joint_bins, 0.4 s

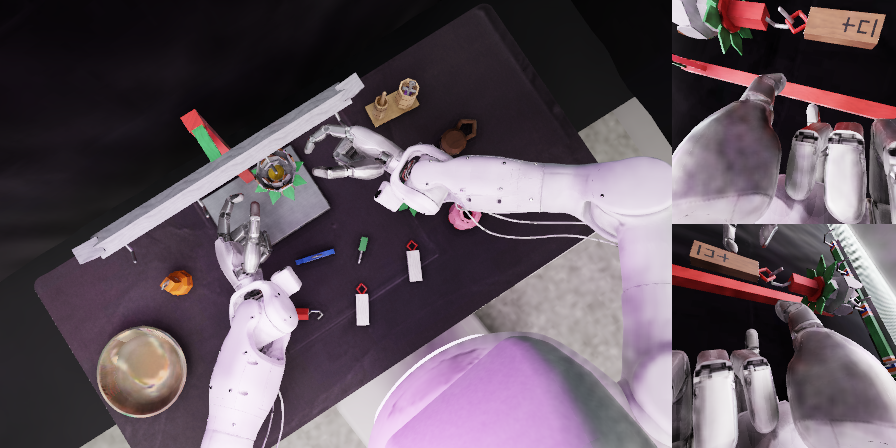R joints 71 -43 -6 83 -15 -24 23, 546 -53 194, 27 96 4, -88 23 41, 36, tips -52 -72 197, -50 -118 197, -27 -77 97, -7 -80 91, 11 -88 81. L joints 58 -42 7 88 7 -30 25, 555 89 177, 56 -81 20, 64 26 -72, 42, tips -51 71 195, -51 122 196, -27 77 97, -6 80 92, 12 87 83. Camera 379 24 1045, 6 -5 -100, -58 -81 0

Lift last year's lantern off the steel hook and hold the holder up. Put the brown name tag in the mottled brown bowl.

132 133 130 121 108 139 133 98 128 128 128 128 128 128 128 128 128 128 128 128 128 128 128 111 128 149 136 137 133 117 109 128 128 128 128 128 128 128 128 128 128 128 128 128 128 128
